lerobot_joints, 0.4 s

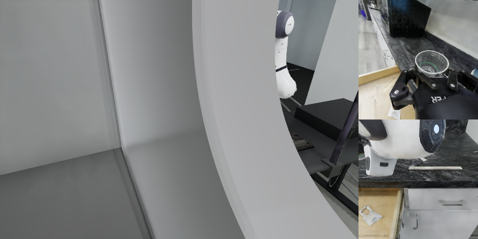R joints 10 11 10 -135 135 139 6, 569 299 134, 59 73 -34, 80 -53 27, 77. Camera 842 876 685, -30 -82 -49, -94 35 0
{"j1.pos": 10.3, "j2.pos": 10.8, "j3.pos": 10.3, "j4.pos": -134.9, "j5.pos": 135.3, "j6.pos": 139.4, "j7.pos": 5.9, "grip.pos": 88}

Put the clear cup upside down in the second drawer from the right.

{"j1.pos": 11.9, "j2.pos": 8.8, "j3.pos": 9.6, "j4.pos": -136.4, "j5.pos": 132.0, "j6.pos": 138.3, "j7.pos": -13.7, "grip.pos": 88}
